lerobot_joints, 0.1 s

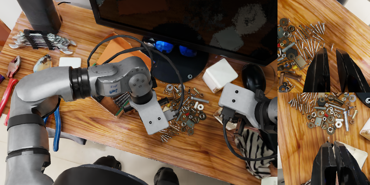R joints -63 -79 45 -9 32 37 72, 272 -165 112, 4 44 -90, 99 -13 -2, 5. L joints -83 43 -76 -1 -20 8 -74, 215 -8 55, -36 -36 -86, -64 77 -5, 12. Camera 110 -4 669, 27 8 -96, 28 -96 0
{"right_j1.pos": -62.5, "right_j2.pos": -78.8, "right_j3.pos": 44.6, "right_j4.pos": -9.3, "right_j5.pos": 32.5, "right_j6.pos": 37.5, "right_j7.pos": 72.2, "right_grip.pos": 6, "left_j1.pos": -82.6, "left_j2.pos": 43.3, "left_j3.pos": -75.6, "left_j4.pos": -1.2, "left_j5.pos": -20.1, "left_j6.pos": 8.1, "left_j7.pos": -73.5, "left_grip.pos": 15}

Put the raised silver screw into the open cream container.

{"right_j1.pos": -71.7, "right_j2.pos": -74.2, "right_j3.pos": 52.4, "right_j4.pos": 3.3, "right_j5.pos": 18.4, "right_j6.pos": 35.7, "right_j7.pos": 82.2, "right_grip.pos": 0, "left_j1.pos": -86.1, "left_j2.pos": 37.0, "left_j3.pos": -79.9, "left_j4.pos": 4.6, "left_j5.pos": -13.0, "left_j6.pos": 1.4, "left_j7.pos": -78.3, "left_grip.pos": 16}
